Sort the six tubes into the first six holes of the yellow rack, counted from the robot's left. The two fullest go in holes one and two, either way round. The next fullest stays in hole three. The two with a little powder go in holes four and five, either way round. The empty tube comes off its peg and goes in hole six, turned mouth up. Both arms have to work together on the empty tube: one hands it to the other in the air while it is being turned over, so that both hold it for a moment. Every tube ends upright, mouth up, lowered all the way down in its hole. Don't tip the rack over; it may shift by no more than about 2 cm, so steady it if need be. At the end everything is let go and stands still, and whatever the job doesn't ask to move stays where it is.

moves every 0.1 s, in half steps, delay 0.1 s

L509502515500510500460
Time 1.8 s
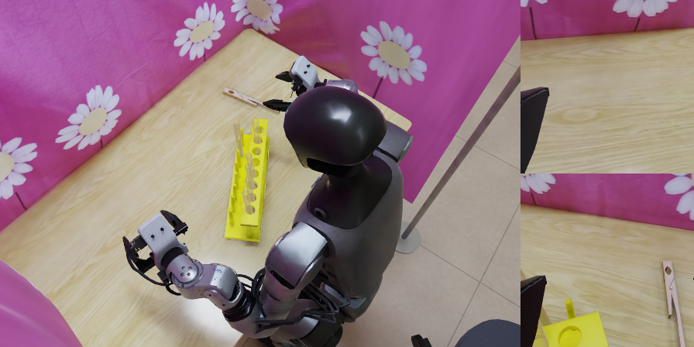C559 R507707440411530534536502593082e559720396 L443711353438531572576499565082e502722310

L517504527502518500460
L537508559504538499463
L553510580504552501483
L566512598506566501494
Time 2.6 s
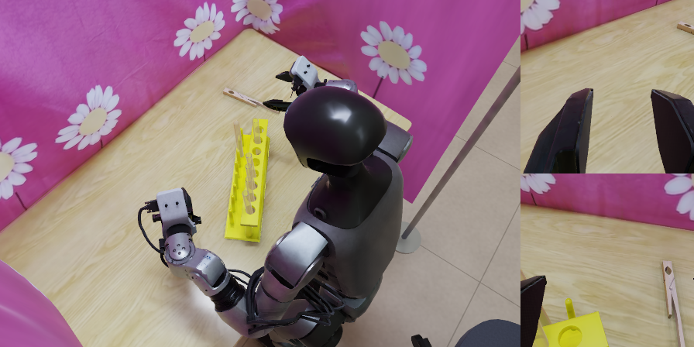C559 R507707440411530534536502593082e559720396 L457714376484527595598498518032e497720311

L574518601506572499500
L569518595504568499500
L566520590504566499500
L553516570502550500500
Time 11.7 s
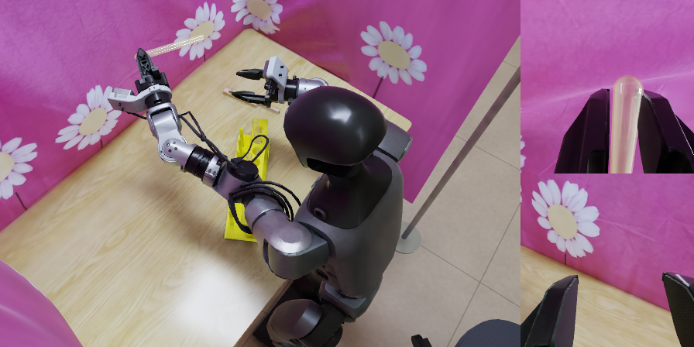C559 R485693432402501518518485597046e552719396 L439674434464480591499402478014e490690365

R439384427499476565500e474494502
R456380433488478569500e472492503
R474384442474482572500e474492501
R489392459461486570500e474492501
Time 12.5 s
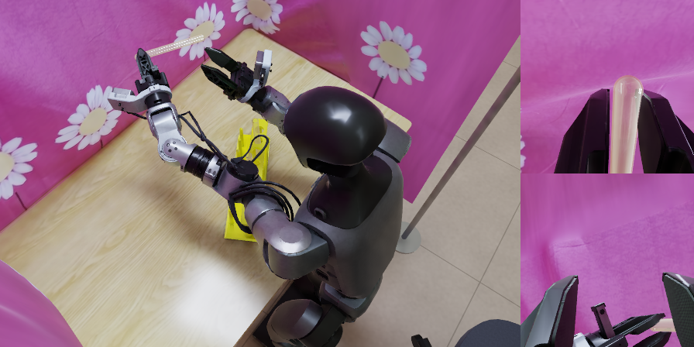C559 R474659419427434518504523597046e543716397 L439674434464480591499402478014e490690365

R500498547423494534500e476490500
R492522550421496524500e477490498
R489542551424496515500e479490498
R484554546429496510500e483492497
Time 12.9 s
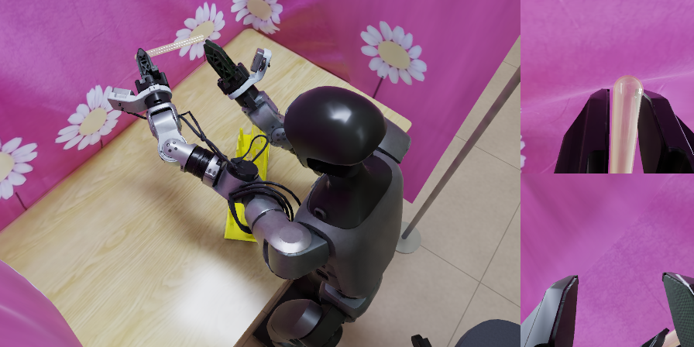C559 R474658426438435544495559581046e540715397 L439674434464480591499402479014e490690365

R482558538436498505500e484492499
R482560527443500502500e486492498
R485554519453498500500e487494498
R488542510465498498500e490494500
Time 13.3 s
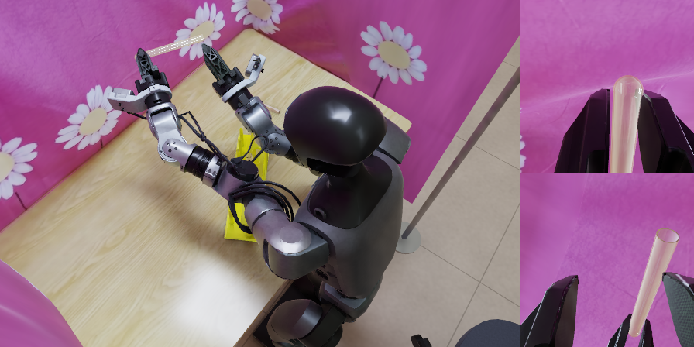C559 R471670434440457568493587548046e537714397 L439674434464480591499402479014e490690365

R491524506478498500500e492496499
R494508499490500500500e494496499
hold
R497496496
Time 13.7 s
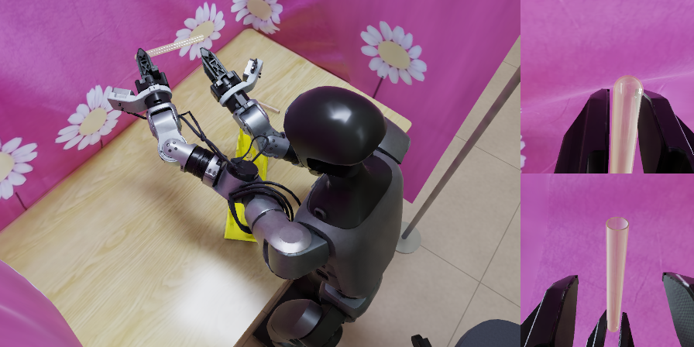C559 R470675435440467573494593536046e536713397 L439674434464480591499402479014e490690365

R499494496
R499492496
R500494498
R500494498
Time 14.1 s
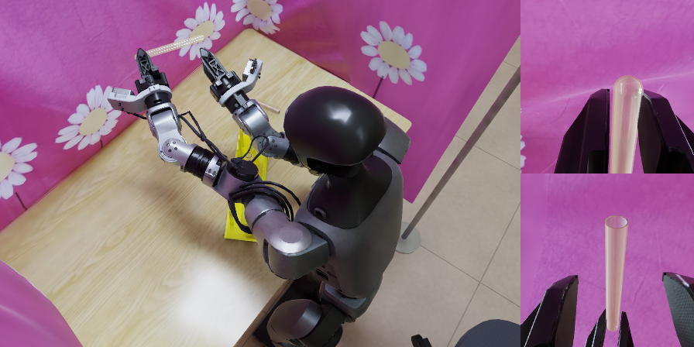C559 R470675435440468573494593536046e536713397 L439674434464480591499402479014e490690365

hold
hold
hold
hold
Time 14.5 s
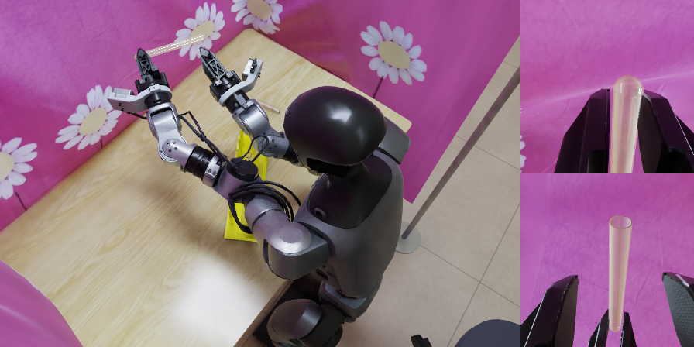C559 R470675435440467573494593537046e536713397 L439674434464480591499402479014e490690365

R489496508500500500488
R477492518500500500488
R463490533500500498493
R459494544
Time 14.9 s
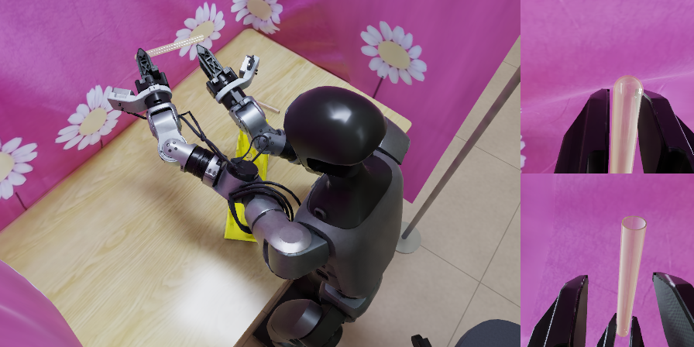C559 R468672436440465572492592538034e533711397 L439674434464480591499402479014e490690365

R463498545
R471500542
R484506525495502497489
R496506513498502498489
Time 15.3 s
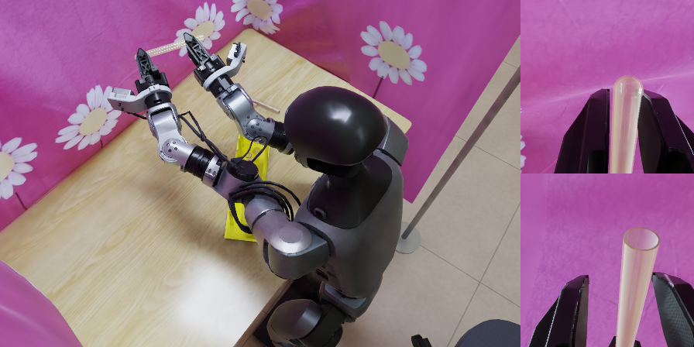C559 R462670442440466572493593537031e529706399 L439674434464480591499402479014e490690365

R501506504498500498472
R501504504498500500477
R500500502500500500487
R500500502500500500488
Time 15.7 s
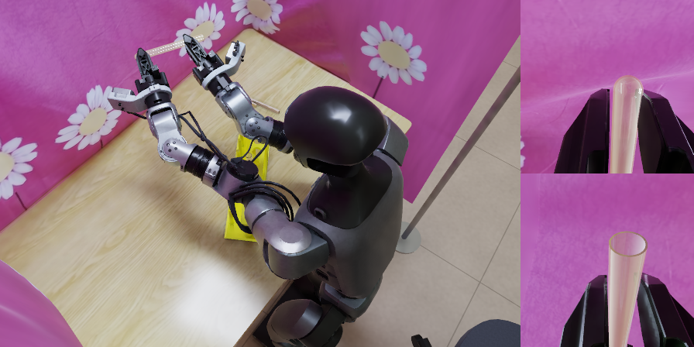C559 R461671442440468573494593536014e528706400 L439673434464480591500402478014e490690365

R502500502500500500488
hold
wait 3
L500500498500500500523
L500500498500500500523
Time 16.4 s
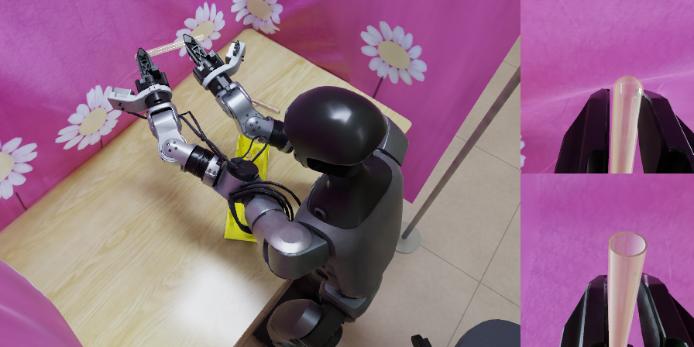C559 R461671443439468573494593536014e528706400 L439674434464480591499402479015e490690365

L500500498500500500518
hold
hold
hold
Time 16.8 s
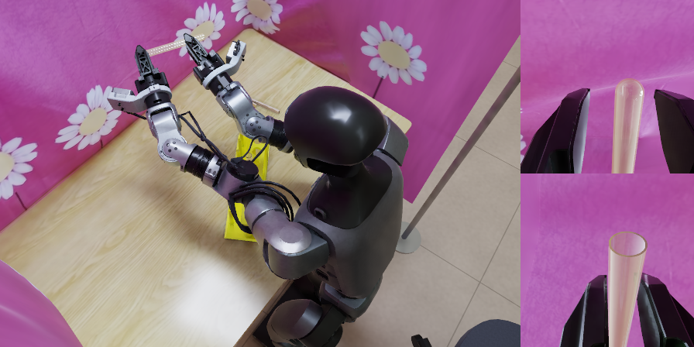C559 R462671443440468573494593536014e529706400 L439674434464481591500402479035e491690365

hold
L507504483
L514508465
L527516436500508514540
L536524417499516529540
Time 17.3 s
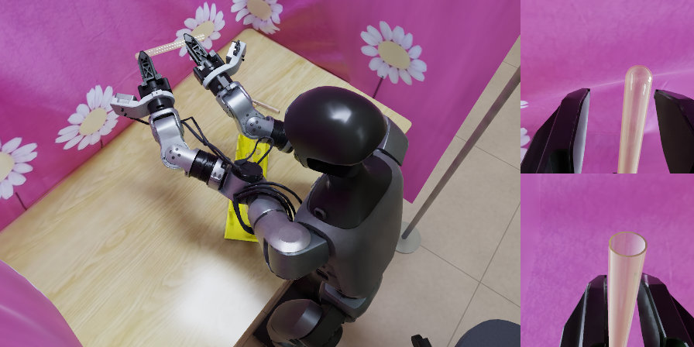C559 R461671443440468573494593536014e529706400 L441676430465482592499402480042e493693365

R510506490512490490490 L546532417496528549532
R521512480525482479490 L556530427495536564512
R529512458539468469490 L567534440492544570500
R533512447544462464490 L570540445492548568500
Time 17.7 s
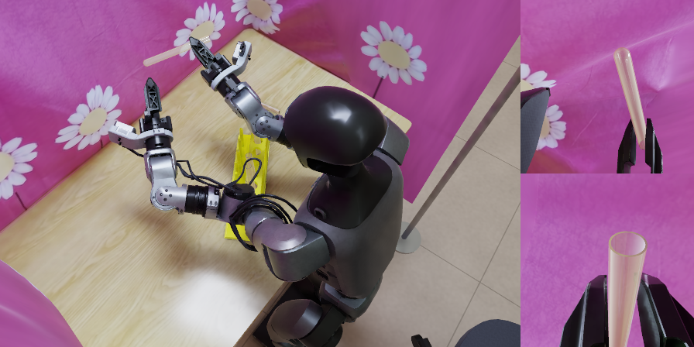C559 R465673442433467567500589545014e536708404 L446683414483477596524405482081e489702357

R537514443546458462490 L570548449489548567500
R539514442546458462490 L566554446487546565500
R539516442544456460490 L568554448489546565500
R542516450544458460490 L559552443491544566500
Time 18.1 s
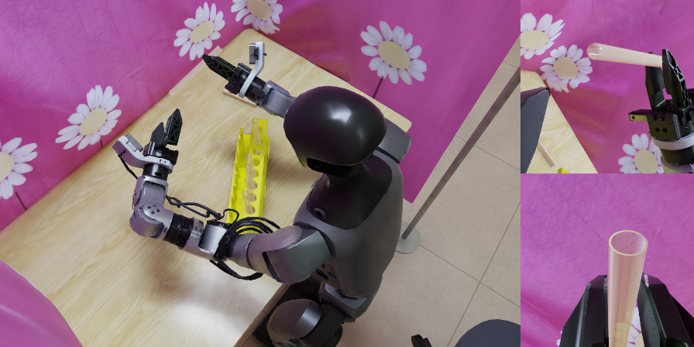C559 R472677434412471539508570571014e555708414 L455691403518484597555420477081e480707340

R547514455544460462490 L554550440493542566500
R547516455544462462490 L554552438493542566500
R550514459544464464490 L549550435494540568500
R548514463544464464490 L545550431494540570500
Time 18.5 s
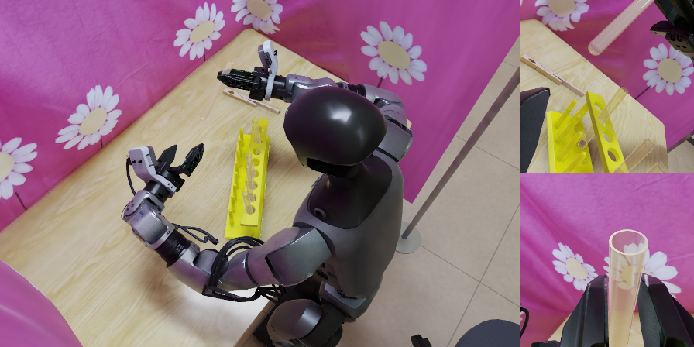C559 R480682425401489509503545589014e570696421 L465701392546503589574444464081e477706325

R548516463544464462490 L537540443496534560500
R551514465546464462490 L526532453497526551500e499482447
R551526465544464464490 L512516474501514530500e498482464
R547538467543466466490 L504502487504506513500
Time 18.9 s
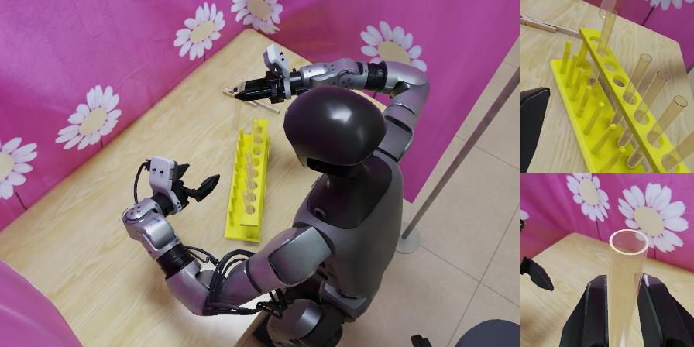C559 R488687418402516486489519598014e579682422 L472708383558525577580468450081e477704317

R533550482533478478490 L500492498507500503500
R521560494522488488490 L491494495
R511554502511496496490 L491494495
R505548507506500501490 L489494498
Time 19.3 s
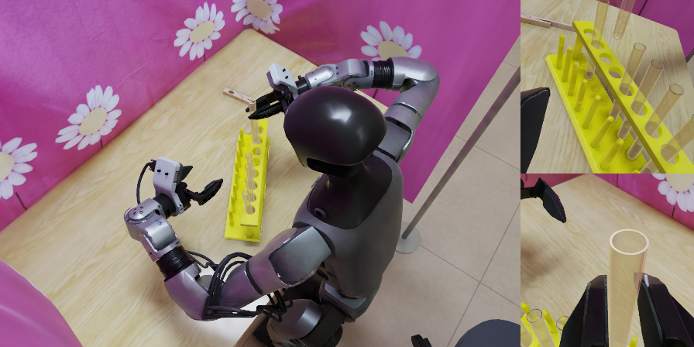C559 R494697412409533476476505597014e582677421 L473709382560526576580471447081e477703314

R500524512 L491492497e496488490
R500508514 L494494499e496488490
R499496516
R498492514
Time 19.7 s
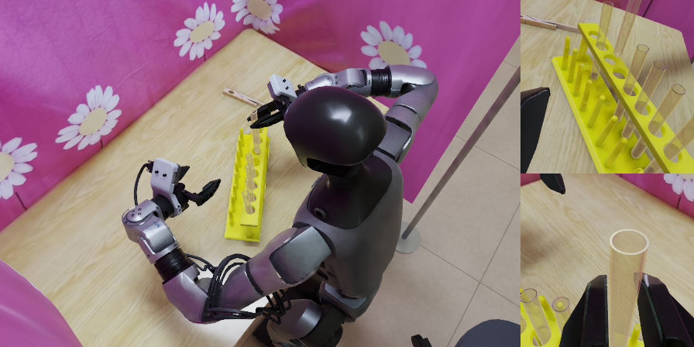C559 R494702412409533475474504597014e582681421 L472708382558526577581472448081e476702313

R498492514
R498492514
R498492513
R499496508
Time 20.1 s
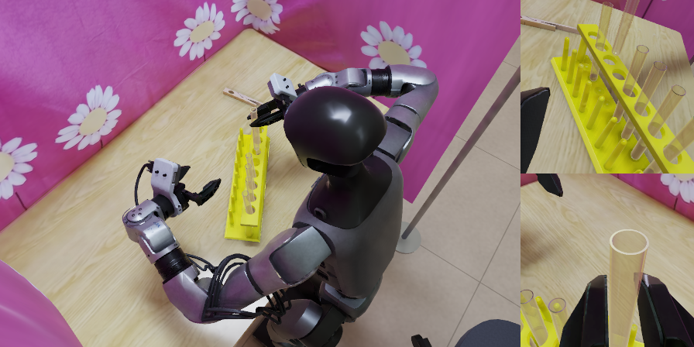C559 R494702412409533476475503597014e582681421 L472708382558526577581472448081e476702313

R499498504
hold
hold
hold
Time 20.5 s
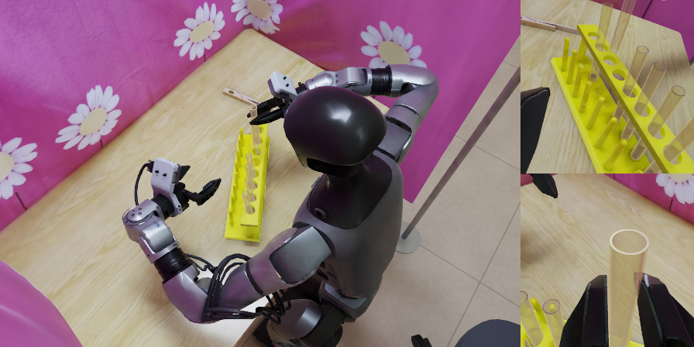C559 R494702414408533477476503597014e582681421 L472708382558526577581472448081e476702313

hold
R500514500
R500528500500500498490
R500542500
R502550500
R504566499502502500490
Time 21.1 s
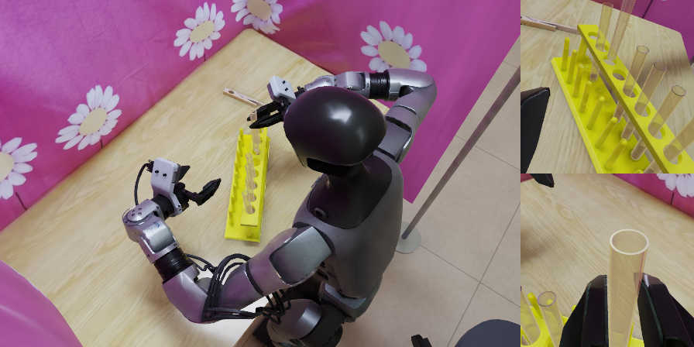C559 R494705414408533477477504597014e582683421 L472708382558526577581472448081e476702313

R506582499
R506584497
R506580497504502497490
R505562495
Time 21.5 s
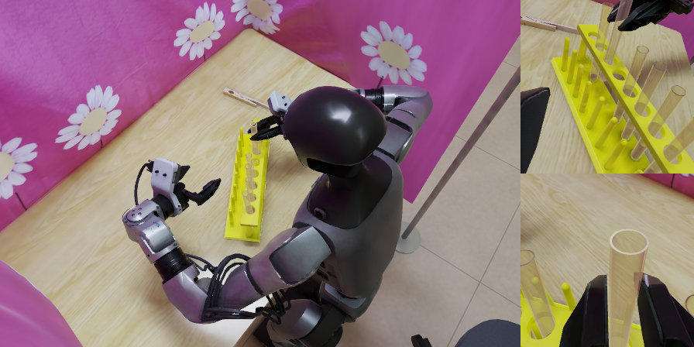C559 R494719414408533479479504598014e582692418 L472708382558526577581472448081e476702313

R505546495
R505524495502498500514
R503512493500496500510
R503504491500496500507
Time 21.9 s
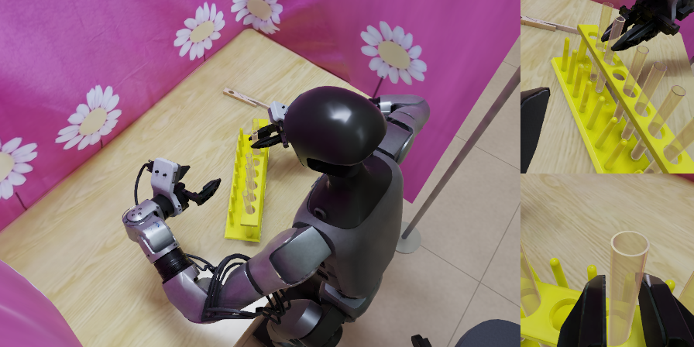C559 R495726414408534481480503598015e582696416 L472708382558526577581472448081e476702313

R501504492
R501500492
R501500492
R513494496
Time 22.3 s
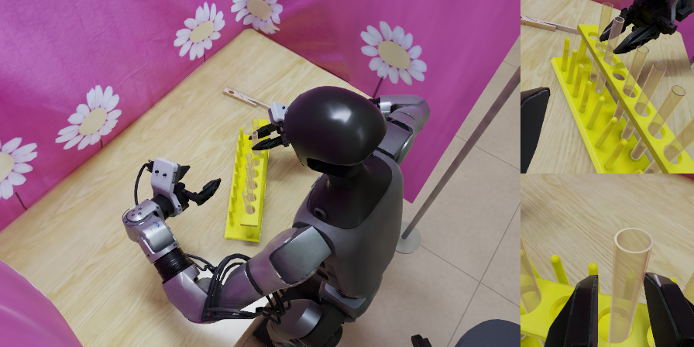C559 R495726414408534480480503598024e582696416 L472708382558526577581472448081e476702313

R528490499
R545478492498500502500
R553468481497500507500
R534472439494498513500
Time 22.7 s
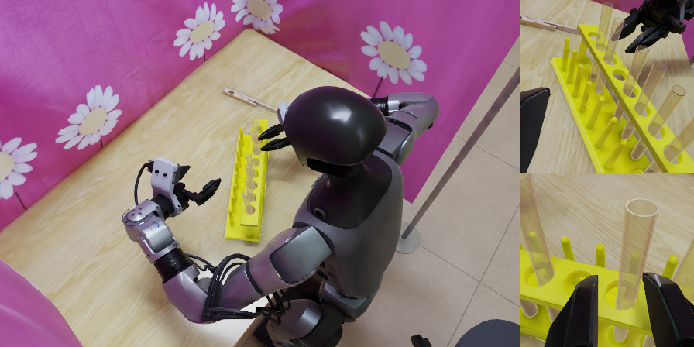C559 R502726413409536479479503598023e586693415 L472708382558526577581472448081e476702313

R506476408493496519500
R492486386493494519500
R497498379492494514500
R499502380492494512500
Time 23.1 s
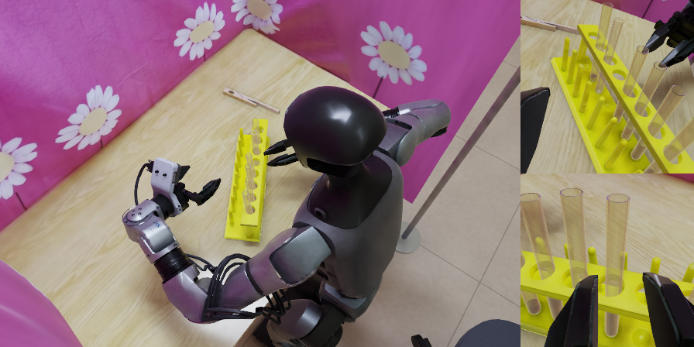C559 R504722399406525477478505597023e591694410 L472708382558526577581472448081e476702313

R502506382492494510500
R504506406493494507500
R506504428495494505500
R507504456
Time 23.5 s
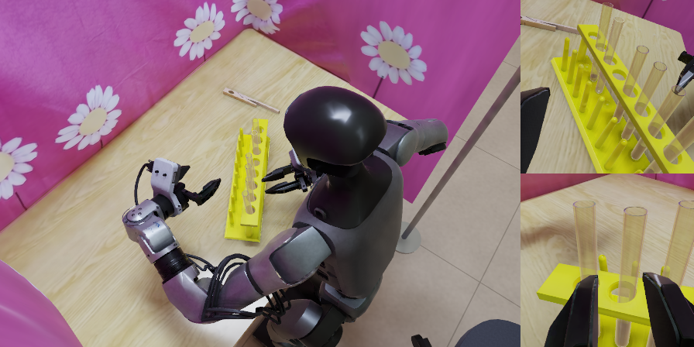C559 R503723382405518475475507597023e591702404 L472708382558526577581472448081e476702313

R506502475
R505502485
R504500487
R504500489
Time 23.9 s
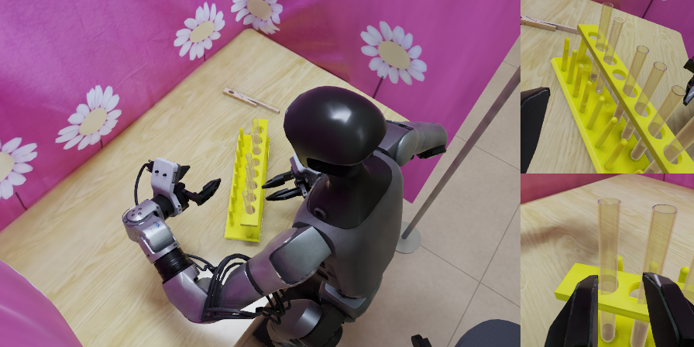C559 R503723379405517473474507596023e591703403 L472708382558526577581472448081e476702313

R504500489
R503498491
R501500494
hold
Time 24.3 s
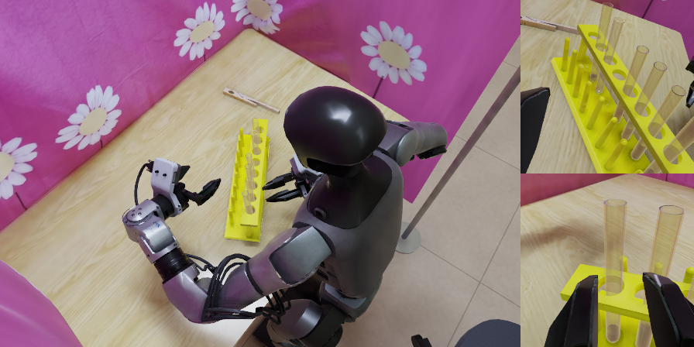C559 R504723378405517473474508596023e591703403 L472708382558526577581472448081e476702313

hold
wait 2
R485502495501508506500
R469504487500516512500
R453512484500518512500
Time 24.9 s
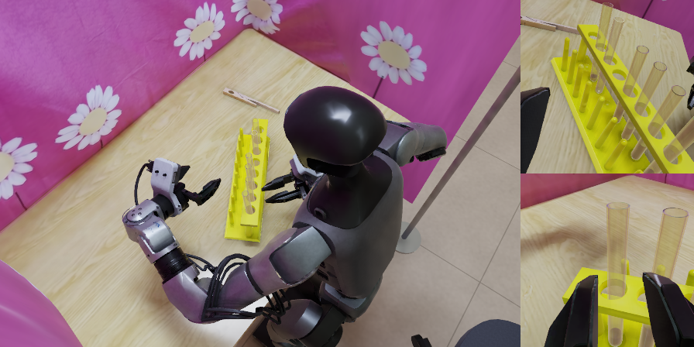C559 R502722377404514475476508597023e590705401 L472708382558526577581472448081e476702313

R446516483503514508500
R449514485503508504500
R455516488
R477514494
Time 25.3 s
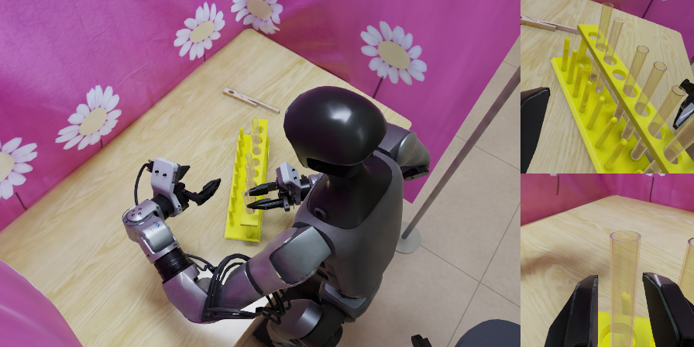C559 R493723375402508483484507598023e583714395 L472708382558526577581472448081e476702313

R494510499
R502506502502500498477
R500504502500500498477
R500502500500500500487
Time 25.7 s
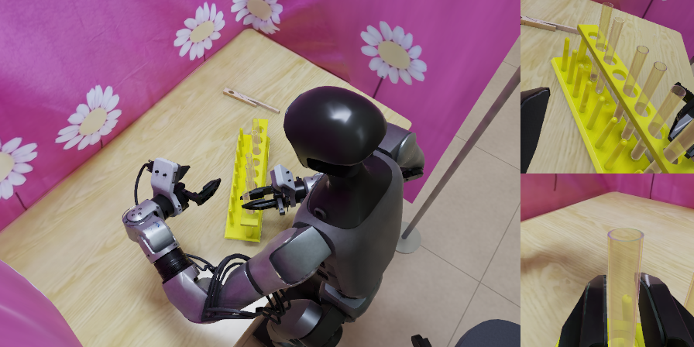C559 R491724374402509484484507599014e581715395 L472708382558526577581472448081e476702313

R500502500500500500487
R500502500500500500487
R502484498503496504490
R505466495505492507490
R505434491503476508490
R500410490502462510490
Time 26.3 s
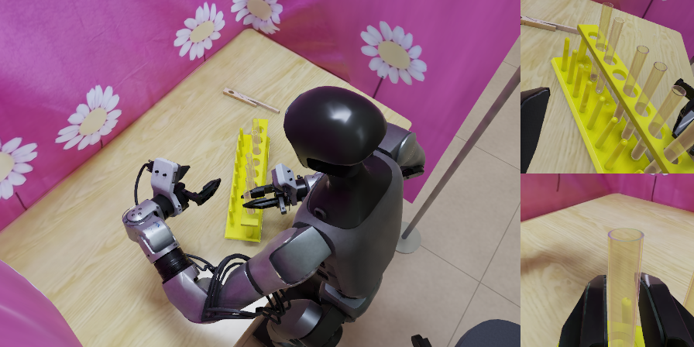C559 R492722374402508481481504598014e581714398 L472708382558526577581472448081e476702313

R498394490497450507490
R500392490494444503490
R522404498492448499490
R544418509491456497490
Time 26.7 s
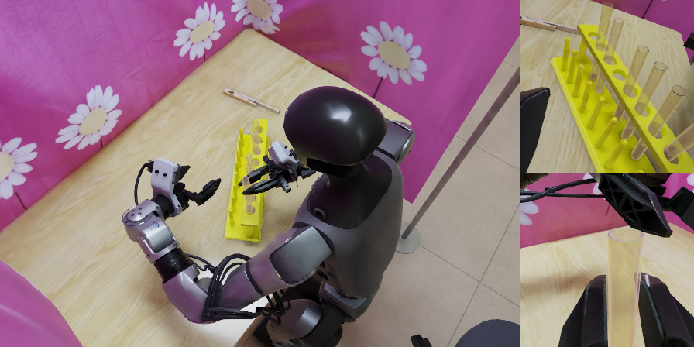C559 R491705373412505453453502588014e577708409 L472708382558526577581472448081e476702313

R546450553494490499490
R536466589497518505490
R518482617501538508490e571444488
R505482631506546511490e549452489
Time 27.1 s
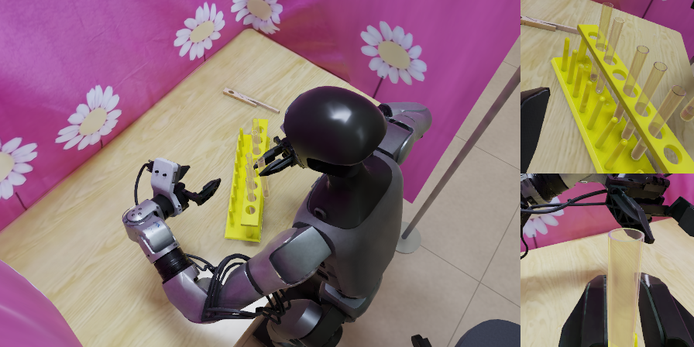C559 R499700382414507449449508586014e584698413 L472708382558526577581472448081e476702313

R485488622506542511490
R471496611504536510490
R461502578503522506490
R460508552502512502490
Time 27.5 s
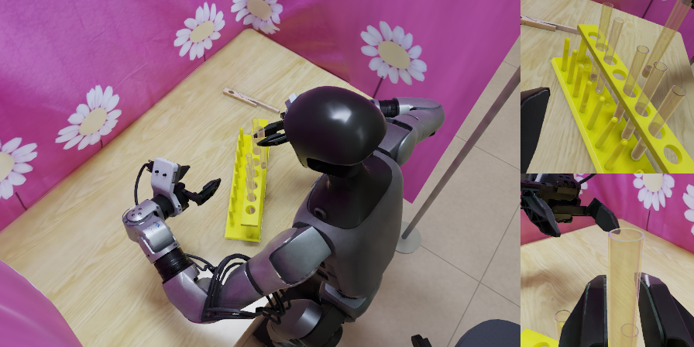C559 R497700400405505468469504595014e588695413 L472708382558526577581472448081e476702313

R476510526
R489508518
R498500513
R498496511
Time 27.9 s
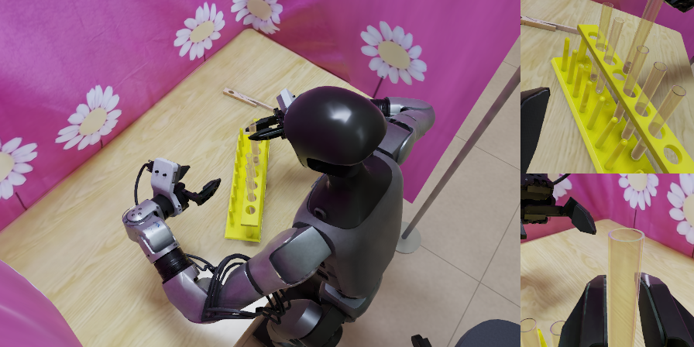C559 R494702404404505471471505596014e585697414 L472708382558526577581472448081e476702313

R498494511
R498494511
R497492509
R497492507
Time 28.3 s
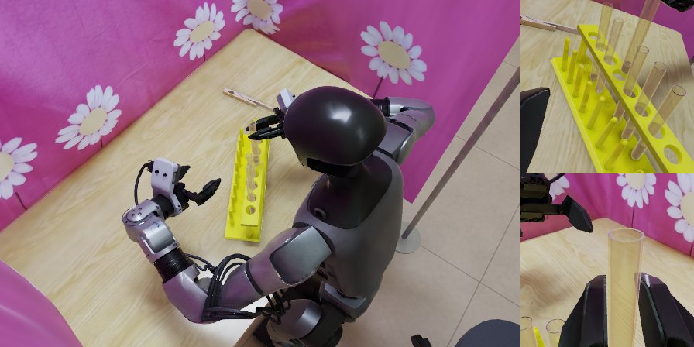C559 R494702405404506472472504596014e585697414 L472708382558526577581472448081e476702313

R499496504
hold
hold
hold
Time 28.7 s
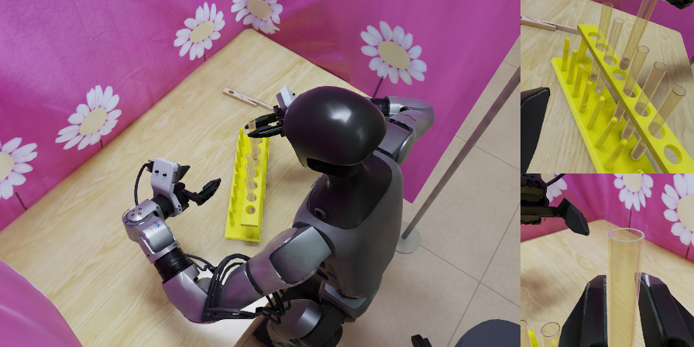C559 R493701405404505472472503596014e584697414 L472708382558526577581472448081e476702313

hold
R500512500
R502526502500504500490
R502542502500506500490
R504552499500508500490
R504568499502510500490
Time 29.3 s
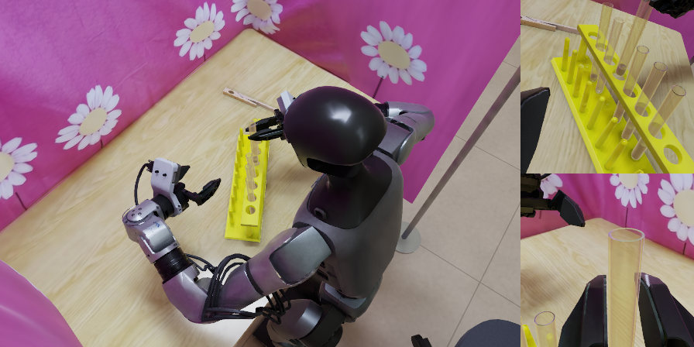C559 R494705406403504475475503597014e585700412 L472708382558526577581472448081e476702313

R506582497502514500490
R506582497502514498490
R505576495502512498490
R503556495502506498490
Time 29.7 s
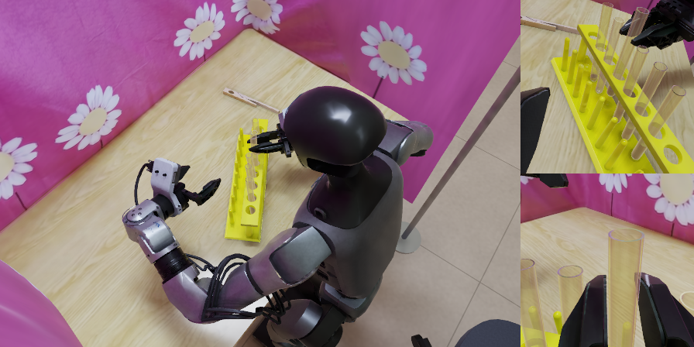C559 R494718407401504483484503599014e585706406 L472708382558526577581472448081e476702313

R503540491
R503522491500500500514
R503510491500500500510
R501506492498498498507
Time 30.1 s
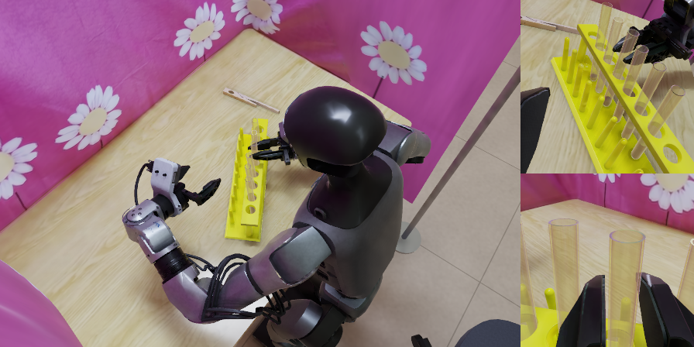C559 R495724407401505486486502599020e584709403 L472708382558526577581472448081e476702313

R501504492
R501502492
R501504492
R515502495
R530500499
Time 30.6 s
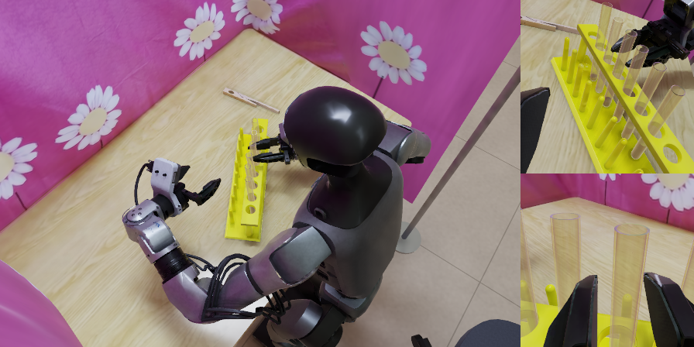C559 R495724406401505486486501599024e584709403 L472708382558526577581472448081e476702313

R551490491499500494500
R560482483498500488500
R542480470495500483500
R514480463495500481500
